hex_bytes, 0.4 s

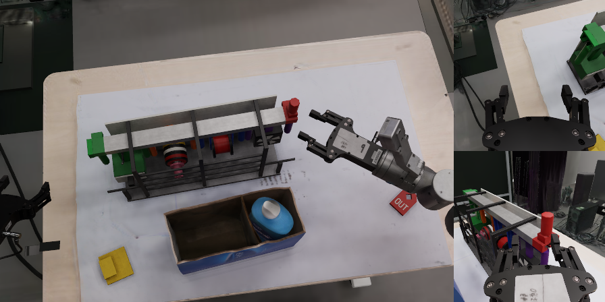R 161 827 362, -88 -3 48, 48 -3 87, 42. L -369 840 249, 13 55 82, 99 0 -16, 70. Camera 1030, 0 93 36, 100 0 0

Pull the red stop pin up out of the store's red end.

7E38AB82970689383D672800800800800800800000
